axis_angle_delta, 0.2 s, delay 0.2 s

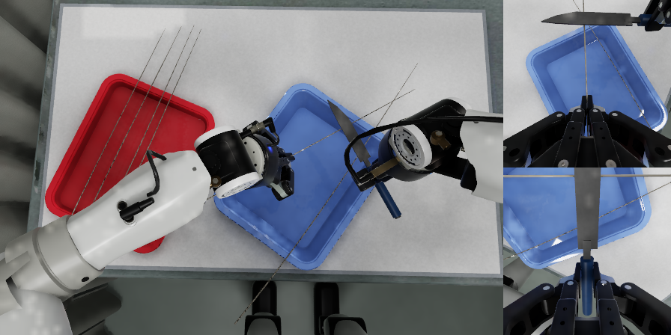R 378 -84 185, -11 4 -99, 49 -87 -9, 15. L 406 61 168, 18 -44 -88, -89 -45 4, 4. Camera 290 113 837, 15 1 -99, 2 -100 -1

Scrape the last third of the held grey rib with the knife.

right position: 2.5 -4.9 -0.3; rotation: 0.86 0.01 -0.51 0.7; gripper: 0.0
left rotation: 0.67 0.44 0.61 0.1; gripper: 0.2
